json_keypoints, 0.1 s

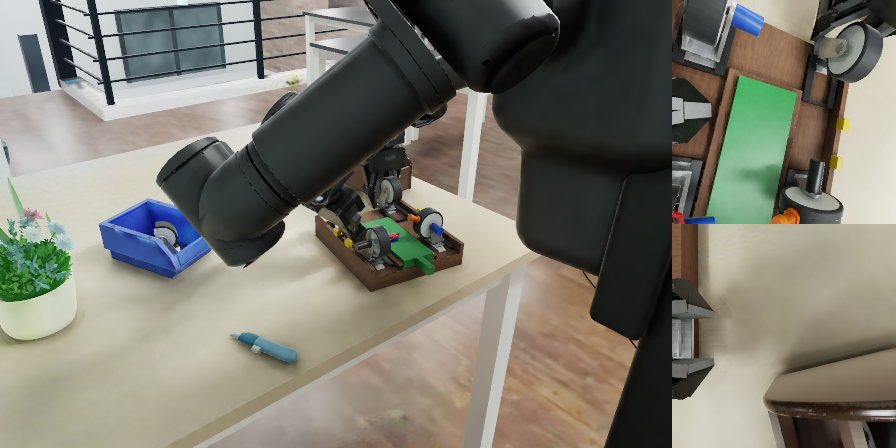R 462 -109 39, -2 1 -100, -19 -98 0, 35. L 361 45 45, 4 -50 -86, -100 -7 -1, 0. Camera -322 627 551, 69 -54 -47, -62 -79 0
{"right": {"points": [464.3, -109.8, 159.0, 467.2, -81.7, 39.1, 456.5, -136.0, 38.9]}, "left": {"points": [356.0, 105.4, 149.1, 351.2, 44.6, 45.3, 371.1, 46.0, 45.4]}}

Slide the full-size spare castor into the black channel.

{"right": {"points": [463.9, -108.6, 158.8, 467.5, -74.4, 39.0, 454.5, -140.8, 38.8]}, "left": {"points": [354.5, 106.5, 145.6, 348.9, 46.4, 41.4, 368.9, 47.8, 41.4]}}
